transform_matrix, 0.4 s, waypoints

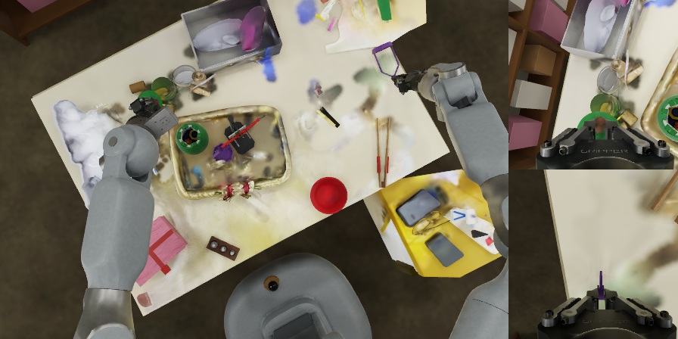R 577 -638 32, 39 1 -92, 6 100 3, 9. L 786 -1 238, 49 -20 -85, -87 -19 -46, 13. Camera 469 -108 1263, 5 -3 -100, -47 -88 0
right matrix: -0.918 0.063 0.393 0.577 0.070 0.998 0.005 -0.638 -0.391 0.032 -0.920 0.032; gripper: 0.009
left matrix: 0.070 -0.870 0.489 0.786 -0.963 -0.188 -0.196 -0.001 0.262 -0.457 -0.850 0.238; gripper: 0.013

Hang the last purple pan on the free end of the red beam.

right matrix: -0.823 0.339 0.456 0.574 0.454 0.875 0.168 -0.554 -0.342 0.345 -0.874 0.072; gripper: 0.000
left matrix: 0.068 -0.869 0.489 0.786 -0.963 -0.185 -0.196 -0.001 0.261 -0.458 -0.850 0.238; gripper: 0.000
